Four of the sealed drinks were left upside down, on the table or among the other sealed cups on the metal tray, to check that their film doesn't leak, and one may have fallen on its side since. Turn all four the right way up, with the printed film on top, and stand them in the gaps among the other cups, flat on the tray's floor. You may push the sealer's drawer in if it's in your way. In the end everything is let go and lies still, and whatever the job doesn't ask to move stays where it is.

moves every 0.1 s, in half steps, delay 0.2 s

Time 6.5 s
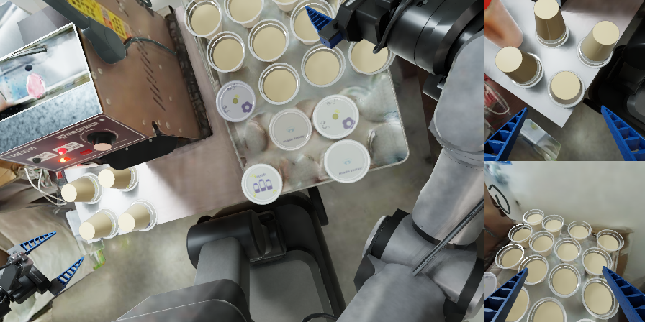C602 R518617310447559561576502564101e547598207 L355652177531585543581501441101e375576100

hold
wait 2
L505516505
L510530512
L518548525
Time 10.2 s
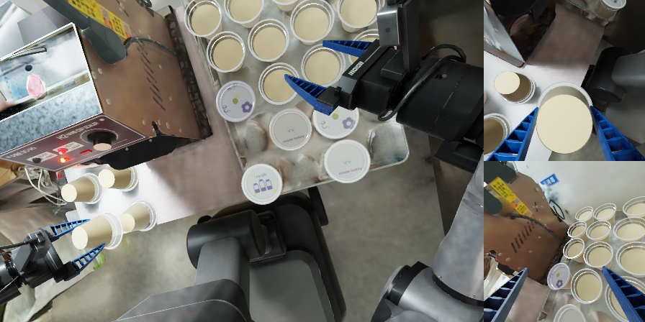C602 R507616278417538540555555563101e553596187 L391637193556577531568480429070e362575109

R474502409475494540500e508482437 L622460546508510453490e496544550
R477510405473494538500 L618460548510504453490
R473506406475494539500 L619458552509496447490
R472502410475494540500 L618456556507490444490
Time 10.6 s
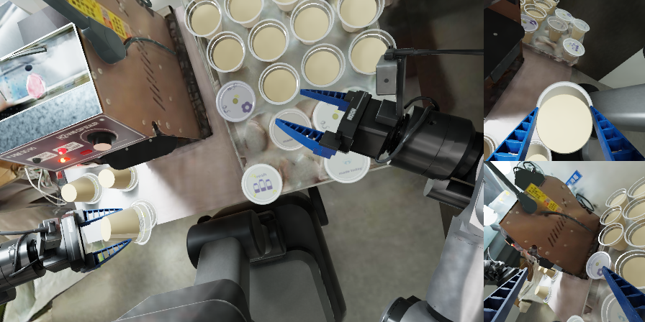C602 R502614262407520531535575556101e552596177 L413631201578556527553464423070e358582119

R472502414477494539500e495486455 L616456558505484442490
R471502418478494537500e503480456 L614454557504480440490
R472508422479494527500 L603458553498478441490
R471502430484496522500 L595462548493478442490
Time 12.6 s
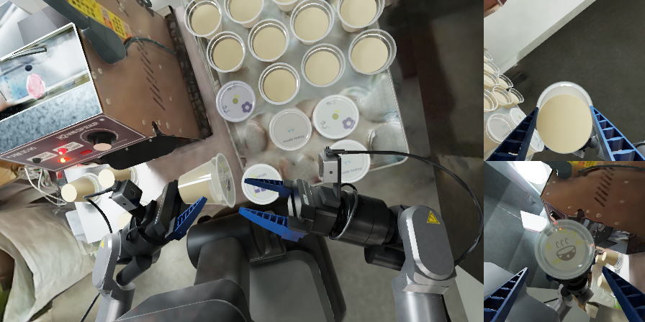C602 R482614224404482522490594532101e549589156 L467611229572469562518422440070e405609127

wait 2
R488496510
R476490520
R465484527
R461482528e511504522
R466486523e515502523
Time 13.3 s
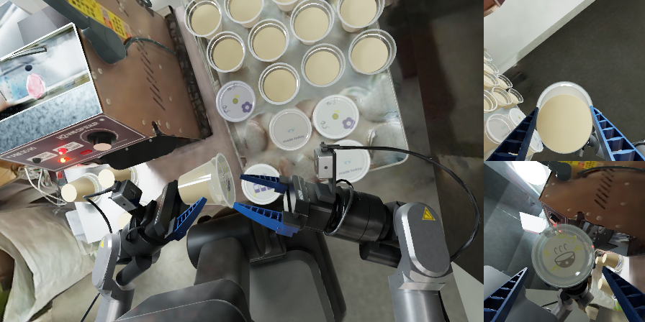C602 R479613227404482523490595531101e549590157 L467610229572469562518422440070e405609127

R473490516
R486494510
R495496503
hold
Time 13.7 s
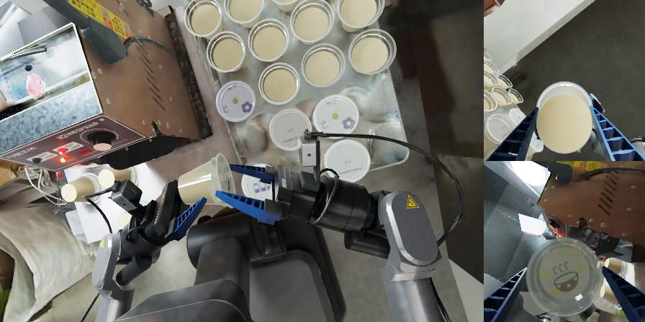C602 R474611231404482523490594531101e551590160 L467610229572469562518422440070e405609127

hold
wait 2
R500500500500500502460
R500500500500500502460
R500500500500500502460
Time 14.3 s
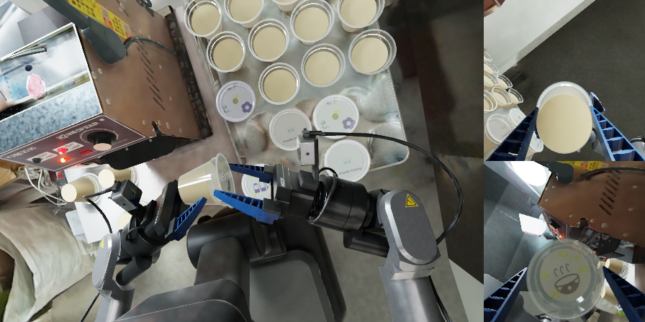C602 R473610231404482522490594531099e551591160 L467610229572469562518422440070e405609127

R500500500500500500460
R500500500500500500460
hold
hold
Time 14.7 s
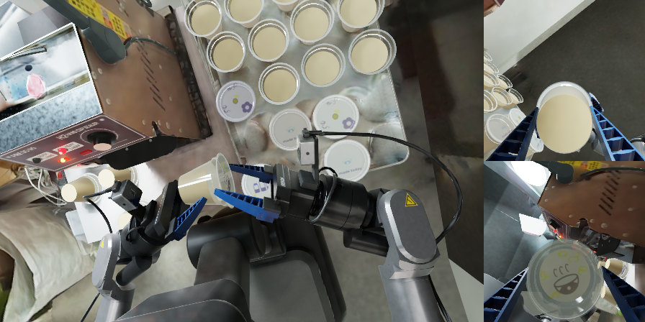C602 R473611231404482522489594531096e550591160 L467610229572469562518422440070e405609127

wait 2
L500500500500500500532
L500500500500500500532
L500502502500500500526
L500502502500500500507
hold
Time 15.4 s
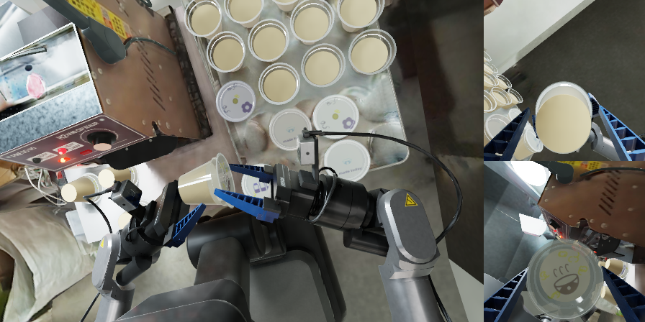C602 R473611231404482522489594531096e550591160 L467610229572469562518422440097e405609127

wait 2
R513500504 L485504491
R529500507 L470506483
R550506518503500496490 L446514471499500504500
R563512527505498493490 L431516462e442482472
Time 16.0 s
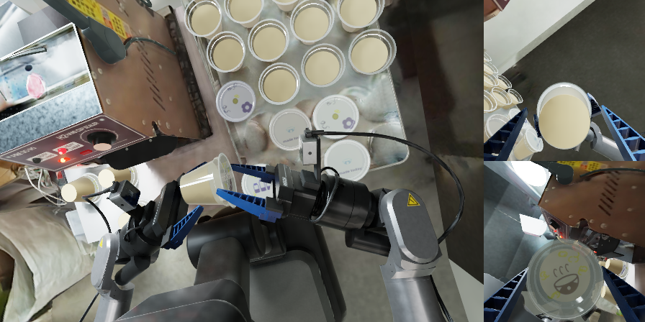C602 R475611232404481522489594531096e551591161 L465610228572468562518422439101e403608126

R575518539514494476490 L414530453500506522500e412472469
R582524546522490463490e564458565 L407540446499512540500
R581526548528488456490e568446570 L408538453502514551500
R576526545526486454490 L416540454501516557500
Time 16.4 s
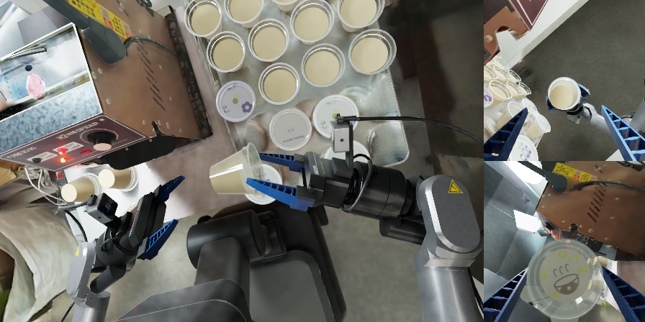C602 R488614237402491519499593537096e558587168 L450615220577477560524425439101e391603121

R576526545526486454490 L418538456502516559500
R576524545528488454490 L418538456502518559500
R576524545528488454490e537438549 L418538456501518557500
R575524547526488454490e533434548 L418538456501516557500e444430485
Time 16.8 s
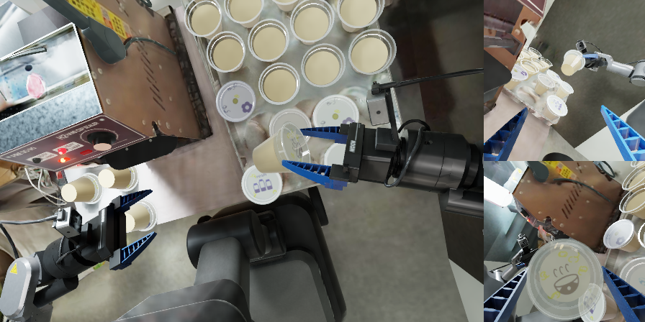C602 R504620246403522510524580555096e568577180 L432624211586510550545440434101e371591117

R578528543524486451490 L418538454500516559500e456430485
R578528543526486452490 L416538454500518559500
R578524545526488454490 L416538456501518557500
R578524545526488456490 L418538456501516557500
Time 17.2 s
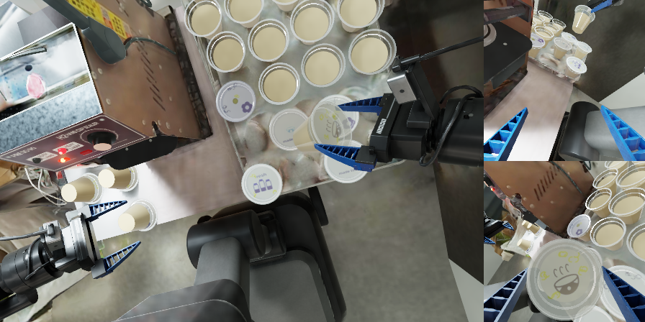C602 R518625254413548508539559570096e574566188 L417631203581542541557460428101e360579114

R572522542525488458490 L420536456501516555500
R566520539523490459490e508462511 L424534455500516551500
R555516533520492465490e507468509 L432536460500512538500
R550516527517492470490 L437540463499508528500
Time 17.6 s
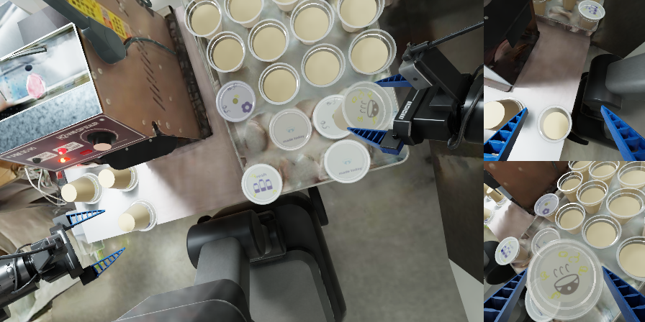C602 R535631264434574514548527584096e576558192 L396640193558575532559489420101e353563112

R541512523514492476490 L452544474499504518500
R535510522512494478490 L467544480498502510500
R526506516509494483490 L489536492
R518504511506496489490 L506528503
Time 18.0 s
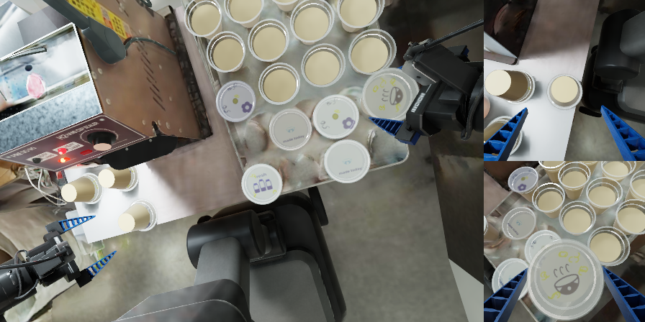C602 R544635269448583519547509588096e577554193 L385647188545584530555500417101e353558110

R511502508505498493490 L507514505e506522501
R503500505 L504504501e507512497
hold
hold
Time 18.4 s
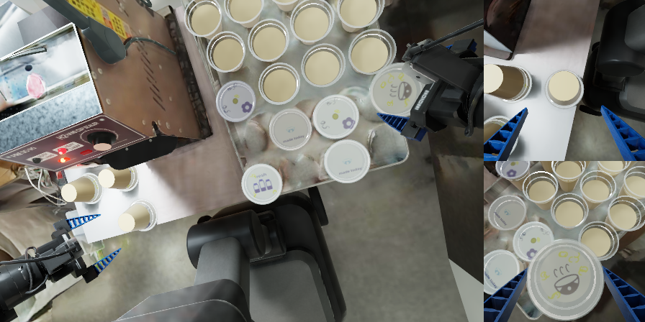C602 R548636271455587522545500590096e577553194 L385653187544585529555500417101e354562110

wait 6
R500512500 L506510503
R500526498 L509522506
R501548496 L518536511
R498562498 L524544516
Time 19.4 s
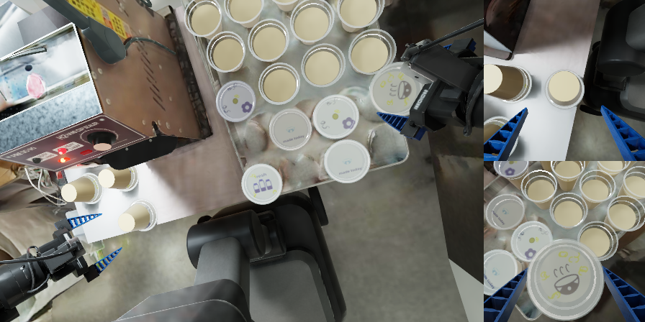C602 R548637271456587522544499590096e577554194 L385655188544585529555500416101e355564110

R496566497 L527546519
R496564499 L525546518
R496556499 L524540516
R496548501 L520534511
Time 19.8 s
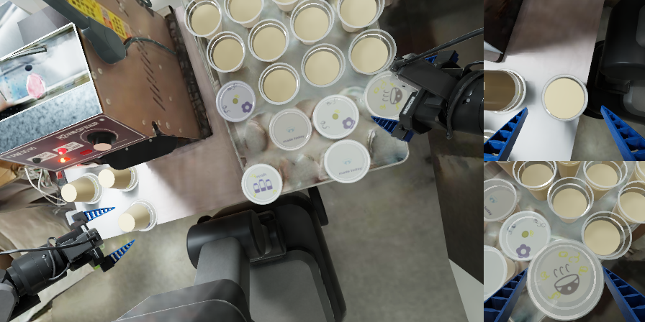C602 R548649271456587522544499590096e575560195 L389663190544585529555500417101e357572113

R498536502 L515524509
R498528502 L511518508
R498514502 L505510505
R498504500 L504504501
